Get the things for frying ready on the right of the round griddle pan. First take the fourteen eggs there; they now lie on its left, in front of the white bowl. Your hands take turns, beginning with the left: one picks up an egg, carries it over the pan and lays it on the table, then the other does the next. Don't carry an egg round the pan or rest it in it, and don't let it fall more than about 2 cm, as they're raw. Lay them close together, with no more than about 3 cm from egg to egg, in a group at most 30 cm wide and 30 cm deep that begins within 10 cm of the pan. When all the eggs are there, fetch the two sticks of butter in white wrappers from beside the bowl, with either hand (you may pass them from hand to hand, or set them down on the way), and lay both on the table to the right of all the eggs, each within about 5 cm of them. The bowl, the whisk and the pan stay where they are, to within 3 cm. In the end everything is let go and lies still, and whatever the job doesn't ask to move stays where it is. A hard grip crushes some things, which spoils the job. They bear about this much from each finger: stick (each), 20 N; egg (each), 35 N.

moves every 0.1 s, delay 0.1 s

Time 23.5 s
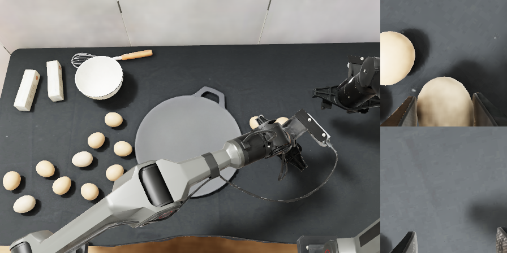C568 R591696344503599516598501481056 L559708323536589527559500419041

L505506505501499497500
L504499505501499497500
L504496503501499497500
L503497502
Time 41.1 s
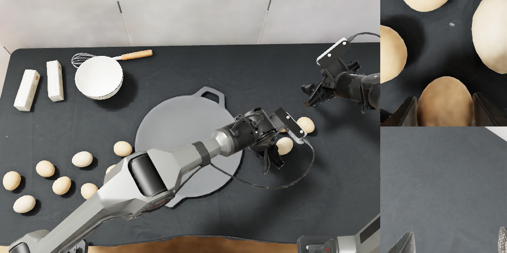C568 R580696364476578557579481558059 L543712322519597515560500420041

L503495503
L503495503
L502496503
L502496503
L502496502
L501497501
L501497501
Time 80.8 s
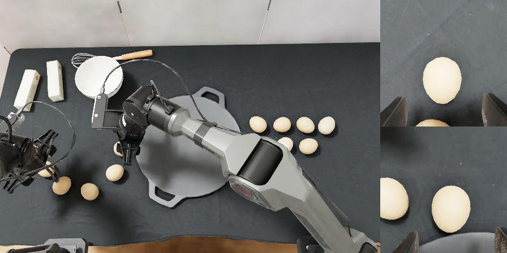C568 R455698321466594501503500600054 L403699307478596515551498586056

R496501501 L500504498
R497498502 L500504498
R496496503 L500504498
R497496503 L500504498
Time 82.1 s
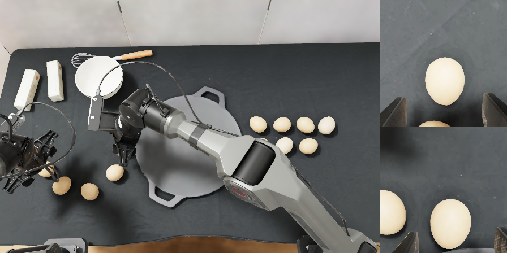C568 R452701322464593502503499600054 L403700307478597513551500586056

R494532497
R497531496499499500500
R499523496
R500517496
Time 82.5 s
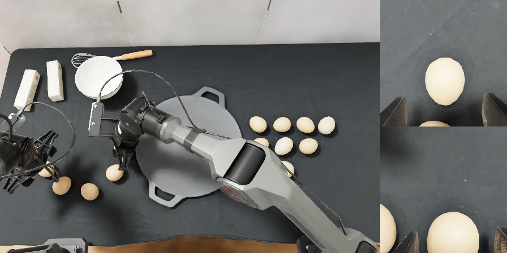C568 R450709322464593502503499600054 L403700307478597513551500586056

R501511497
R501507498
R502505499499500499494
R503503500499500498494
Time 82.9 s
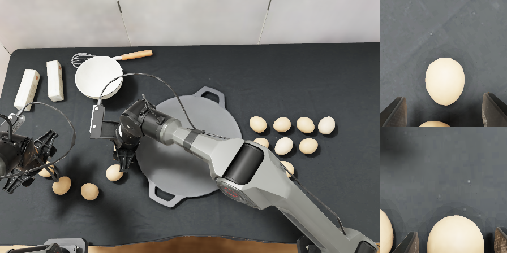C568 R450711322464593502502499600052 L403700307478597513551500586056

R503503500499500498489
R503502499499500498489
R503503499499500498489
R503503499499500498489
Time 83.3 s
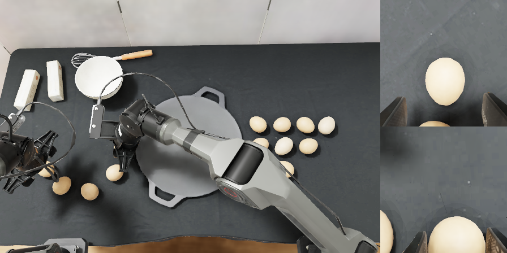C568 R450711322464593502502499600041 L402700307478597513551500586056

R503493499499500499494
R502484499500500499494
R510472501500501499494
R518460504500501499505
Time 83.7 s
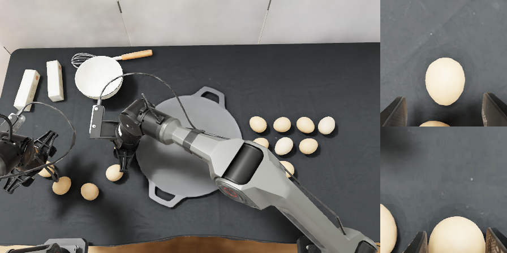C568 R451710321465594501502500600041 L402700307478597513551500586056

R538459503499501498500
R556466500497502496500
R576480501496503495500
R585489501495503495500
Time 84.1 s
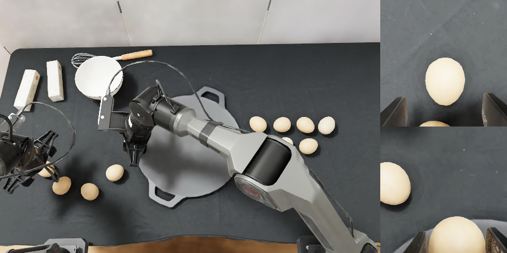C568 R463697321468595500503501600041 L402700307478597513551500586056

R589495502496504496500
R589497502496504497500
R588499502498506499500
R588499501499507501500
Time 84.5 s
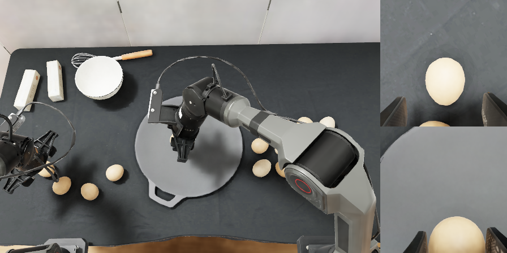C568 R493695321473596496508507599041 L402700307478597513551500586056

R588500501500510502500
R588500501501511503500
R588500501503514503500
R587501501505516502500
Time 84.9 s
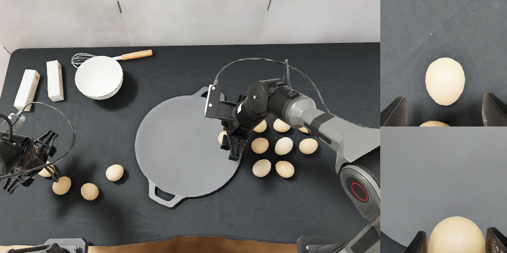C568 R523695322471596499520507598041 L402700307478597513551500586056

R588501500506519501500
R588501500507521501500
R588502500507524500500
R588504500507525499500
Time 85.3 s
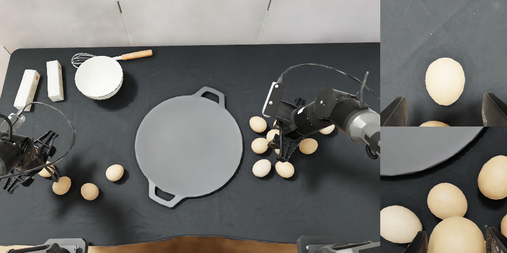C568 R553694323471595512543501590041 L402700307478597513551500586056

R585510500504525498500
R583516499501525498500
R566524499499519500500
R549532499497513501500
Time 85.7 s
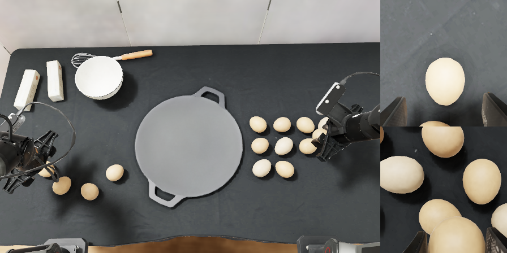C568 R582697323479595524567496574041 L402700307478597513551500586056

R526534497497506501500
R511533496498502501500
R502525497
R498519497
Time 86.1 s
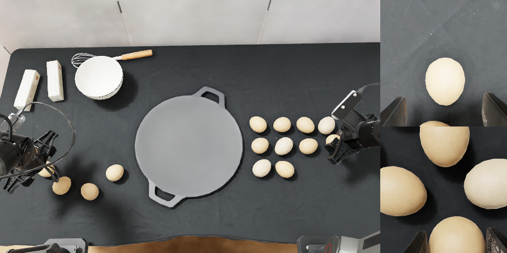C568 R591707323480595524572498569041 L402700307478597513551500586056

R498511497
R498506497
R497505495
R497504495
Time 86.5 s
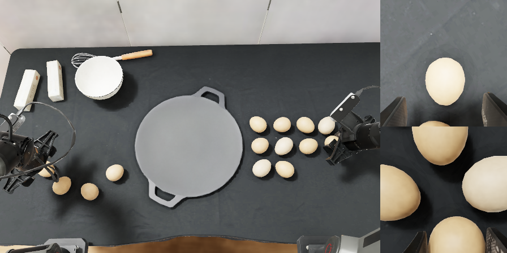C568 R591710324481595524573497569041 L402700307478597513551500586056

R497504495
R497504495
R497503496
R498502497
R499501499
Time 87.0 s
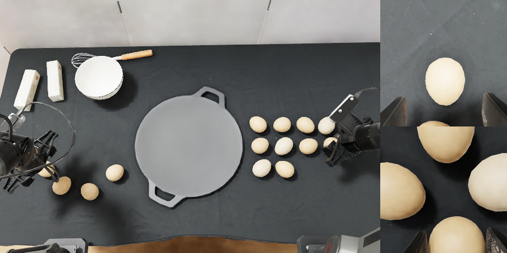C568 R591711323480595523573498569041 L402700307478597513551500586056

hold
hold
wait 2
R501493501500499500514 L499507500
R502486502501499500510 L498515499
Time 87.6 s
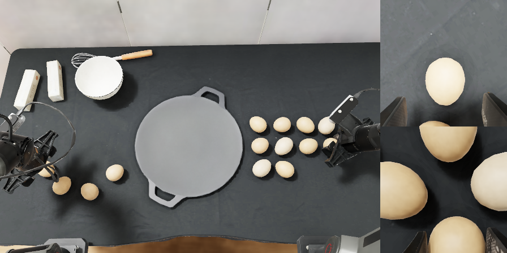C568 R591711323480595523573499569043 L402700307478597513551500586056

R502472501503499499500 L497523500
R502460501506500497500 L496529500
R502457504511500495500 L498529501
R502458507515500493500 L499526501
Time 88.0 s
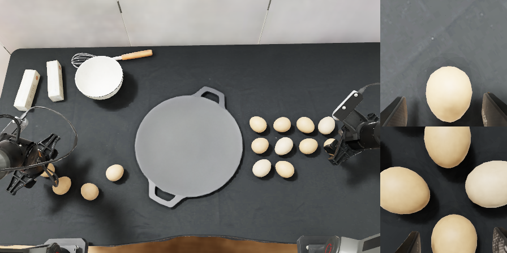C568 R591703323481594528572494569051 L401707307477597513552501586056

R501474515513498494500 L501519500
R502488522509497496500 L502513498
R503497524506497497506 L502508498
R503500522504498498506 L502505497
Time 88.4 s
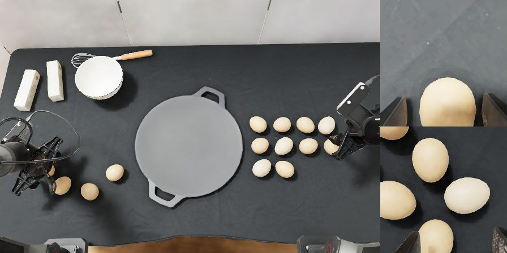C568 R591695327485591538570482569052 L400713308477596514552500586056

R502500515 L502502499500499499494
R502499509 L502500500500499499494
R501498506 L502500500500499499489
R501497505 L502500500500499499489
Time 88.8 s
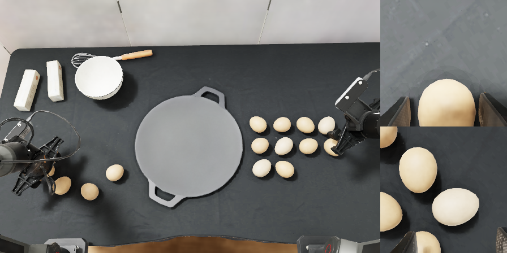C568 R592696331486591540569481570056 L400713308477596514552500585049

R501497505 L502500501501499499489
R501497504 L502500501501499499489
R501498503 L501495501501499499489
R501499502 L500490500500499499494
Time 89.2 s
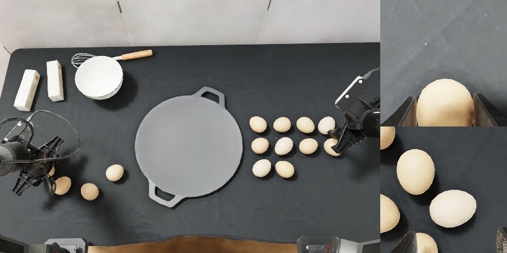C568 R592696332486590540569480569056 L400713308477596514552500585041

L504477501500500499494
L507465501500500500494
L525461503504510500505
L541463505508521501500
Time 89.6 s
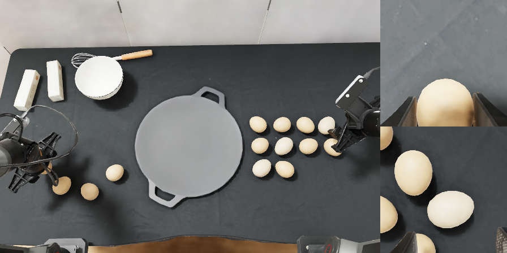C568 R592696332486590541569479569056 L402706309477596515553500585041

L561472507506534501500
L573481506502542501500
L581490503496546502500
L583493503494546504500
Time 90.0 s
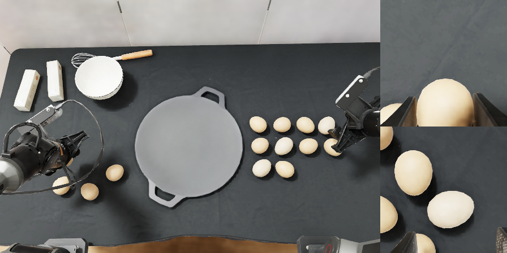C568 R592696332486590541569479569056 L421697312485595527581497558041

L586495502493546505500
L587497499491546505500
L588498496491545505500
L589498493492545505500
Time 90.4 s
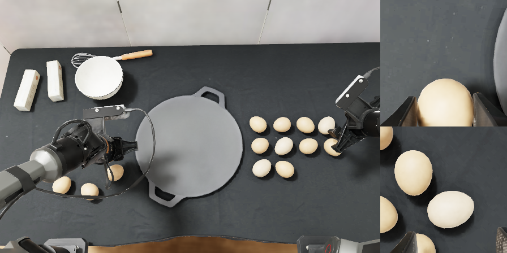C568 R592696332486590541569479569056 L450695314494597525600504507041

L589499490493543505500
L589499487493542504500
L588498484494540503500
L588498482494539502500
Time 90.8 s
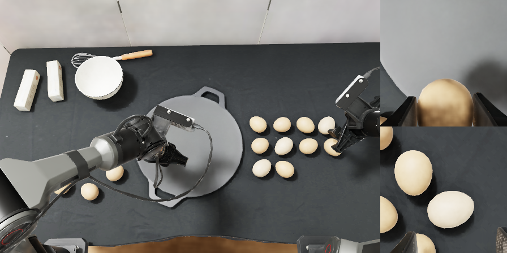C568 R592696332486590541569479569056 L480695313500598519590508458041

L587497479495537500500
L587497477495536498500
L587497474497535496500
L586497472498534495500
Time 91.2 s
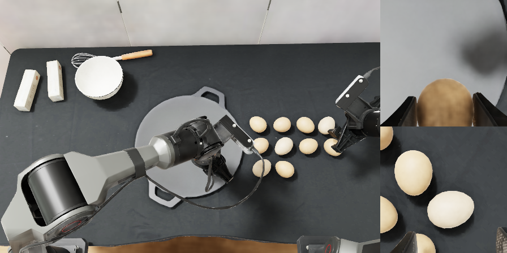C568 R592696332486590541569479569056 L509695308506599512564505424041

L586497470499532493500
L585497468499531492500
L581503465500528491500
L578509462500526491500
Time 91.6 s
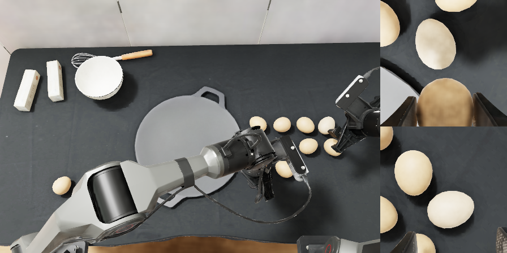C568 R592696332486590541569479569056 L538696300517598507533501406041

L560519466500519493500
L543526470499514496500
L523528481499507498500
L512527490499503498500
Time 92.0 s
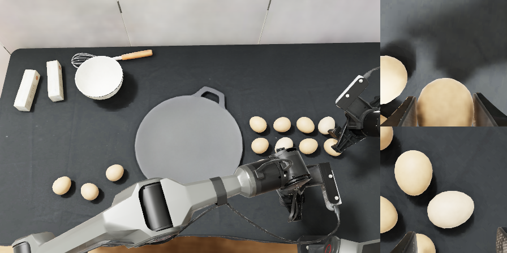C568 R592696332486590541569479569056 L557705291524597503512500401041

L507516499499500498500
L507507504500498496500
L506500504500498496500
L506496502500499496500
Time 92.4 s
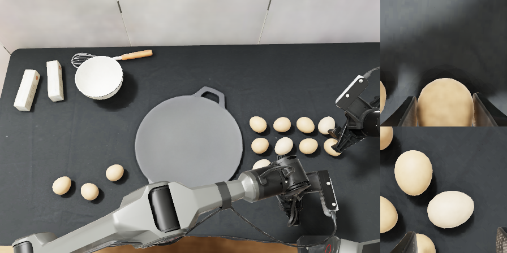C568 R592696332486590541569479569056 L558712290524597503511500401041

L503496500
L502496499
L502496499
L502496499
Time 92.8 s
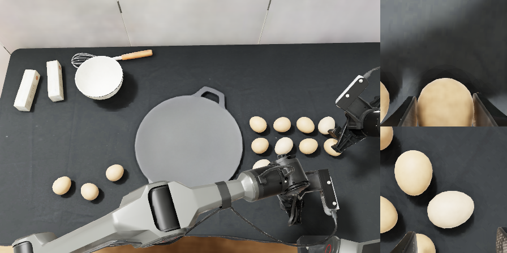C568 R592696332486590541569479569056 L559713291525597503511501401041

L502496499
L502497500
L502497500
L501497500
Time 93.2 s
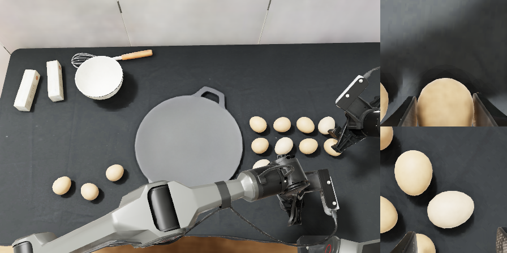C568 R592696332486590541569479569056 L559713291526597503511500401041

L501497500
L501497501
L501498501
hold
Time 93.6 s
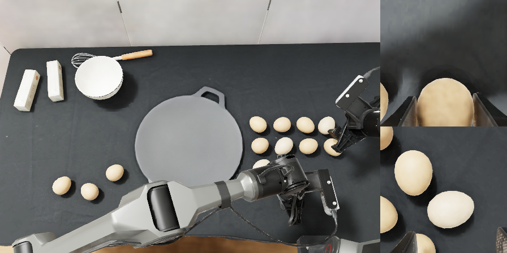C568 R592696332486590541569479569056 L559712291526597503511500401041

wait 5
L502489499500500500514
L503479499500500499510
L500467498501501499500
L496462498501501500500
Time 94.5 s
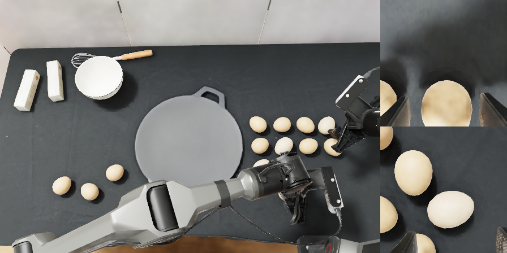C568 R592696332486590541569479569056 L560707291528596503511500401051

L483467499500501502500
L471475500500501505500
L447487501498502510500
L430495503497503513500
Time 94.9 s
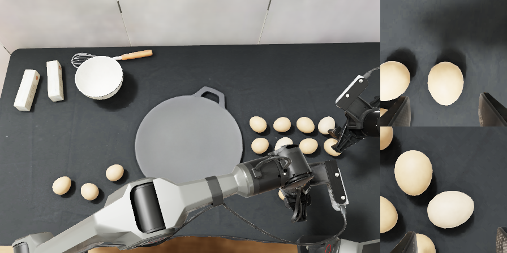C568 R592696332486590541569479569056 L555694291528596503511500401051

R493499499499499501507 L418501505497503514500
R486499497499498501507 L414504505497503513500
R467498493497495503500 L412506504497503512506
R452498489495492504500 L412508503496503510506
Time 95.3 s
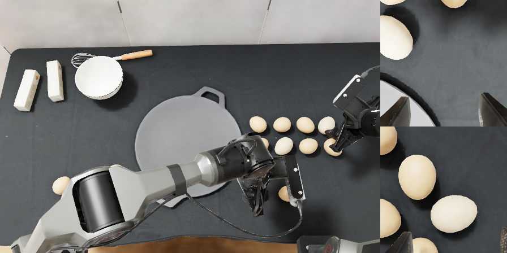C568 R589695332485590540568480571063 L529692292515599500508498400052

R433499482491490506500 L412508503496502508500
R420500478488488507500 L413508502497501506500
R413500475484488506500 L413507502498498505500
R412500474483489504500 L413507502498497504500
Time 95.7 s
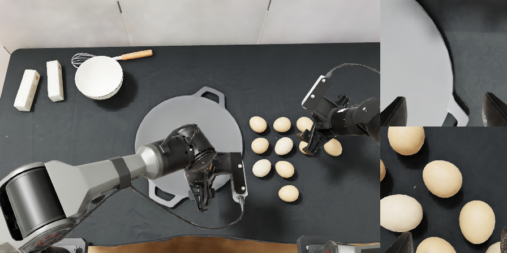C568 R567695329475592530559490580063 L499692293507600496508495400056

R414499476483491501500 L413508502498494502500
R415500477483493498500 L413508502499492501500
R416500478485496494500 L413508501501487499500
R417500478487499492500 L413507501502483499500
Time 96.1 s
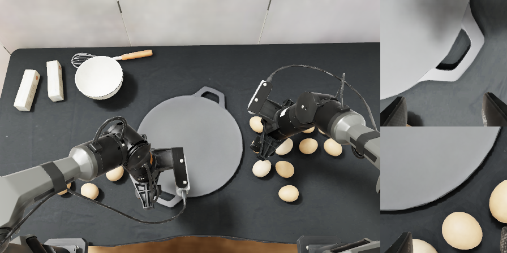C568 R537694322471595510549506587063 L470692295508600497518495402056

R418500479491502490500 L414507500504477499500
R418500480494505489500 L414507500505472499500
R418500481498508490500 L414508500505467500500
R419500481501510491500 L414508500505464500500
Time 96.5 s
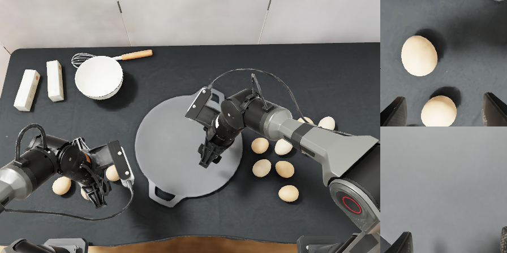C568 R506694315480598501550509586063 L441693296510599506546501411056

R419499482504513494500 L416508499504462501500
R419499483506514496500 L417507498502461502500
R419500484508515500500 L428507498500467502500
R420500485508515503500 L439507497498472501500
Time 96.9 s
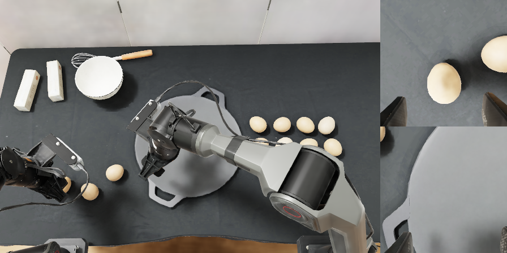C568 R477695309486599507560503580063 L412693297503599517581508441056

R430503488508513504500 L458506498498482500500
R440504490507511505500 L472505498498489499500
R461507494505508503500 L487505498497495499500
R477508497503506502500 L496506497497498498500
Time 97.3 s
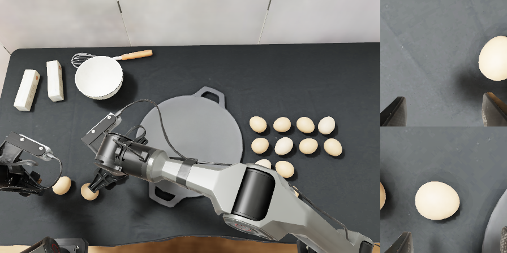C568 R452697303482597517570501572063 L398694297498598518591509460056

R492505501502504500500 L500506497497500498500
R499501503 L501506497497500498500
R501497503 L502505497497500499500
R501496502 L502505497
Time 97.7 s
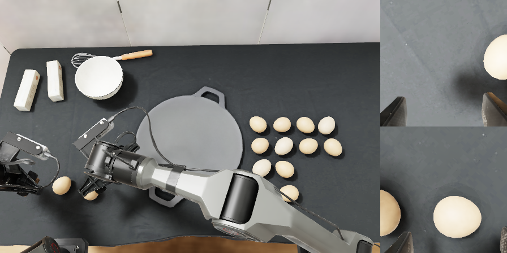C568 R448700302482597518572501569063 L397694297498598517592509461056

R501496502 L502504497
R502498501 L501503498
L501502498
hold
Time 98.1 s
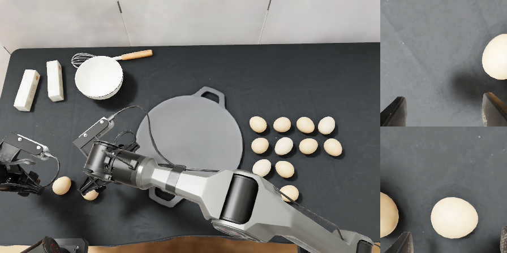C568 R448699303482596519572499569063 L397695297499599516592507462056

hold
hold
R498504502
R497510505500500501500
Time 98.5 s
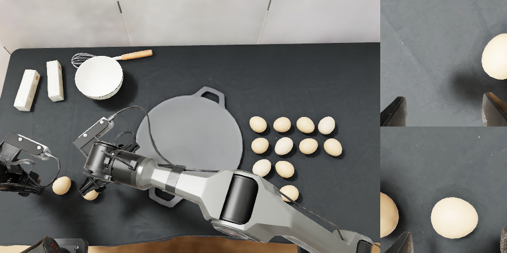C568 R448699303482596520572499569063 L397695297499599516592507462056

R497522507
R498532509500501500500
R500535508
R501533507
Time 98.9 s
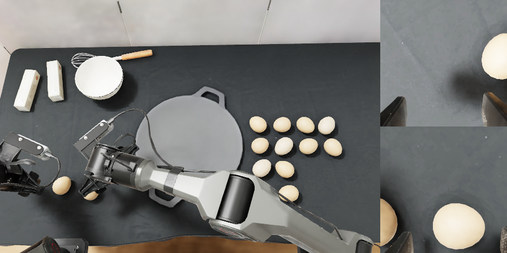C568 R447705303482596520572499569063 L397695297499599516592507462056

R501523506
R500516505
R500509505
R500507505
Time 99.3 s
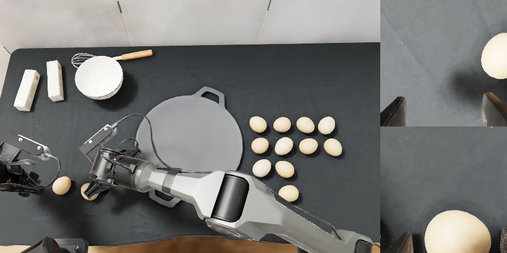C568 R447711304483597520572499569063 L397695297499599515592507462056

R499504502500500501494
R498502500500499500494
R498502501500499500489
R499502503500500500489
